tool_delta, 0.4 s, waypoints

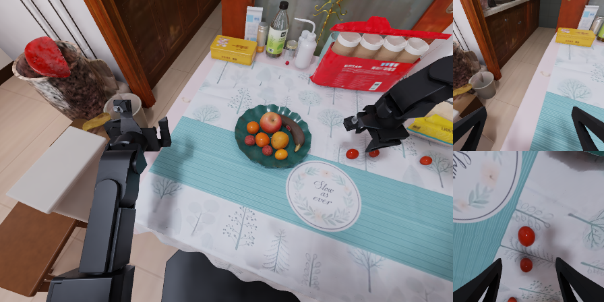R 393 477 312, 0 100 1, -10 0 100, 61. L -213 428 341, -1 34 94, 100 0 1, 99. Base. Camera 568, 0 87 50, 100 0 0

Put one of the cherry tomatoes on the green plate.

R496495529501500501501 L500500500500500500499
